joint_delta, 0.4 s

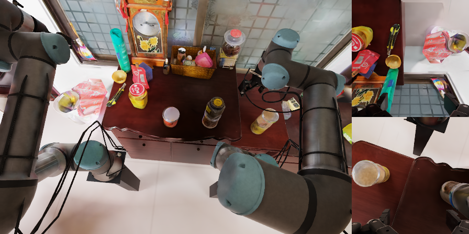R joints 73 -115 121 -97 -90 -35, 337 -316 248, 1 0 -100, -30 95 0, 87. L joints 94 -121 110 -108 -92 4, 368 498 427, 49 0 -87, 0 100 0, 87. Camera -184 7 957, 46 2 -89, 8 -100 2

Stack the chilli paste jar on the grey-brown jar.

R751510482512500598501 L500500500500500500501
